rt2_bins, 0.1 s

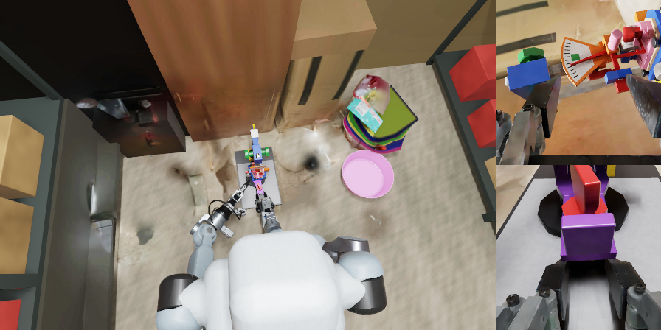R 423 -40 25, 87 13 -47, 15 -99 -1, 30. L 424 22 201, 73 -67 -13, 5 24 -97, 55. Camera 51 38 1493, 34 -2 -94, -11 -99 -1

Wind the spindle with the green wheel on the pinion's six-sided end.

0 128 125 128 128 128 128 216 128 128 128 128 128 128 113
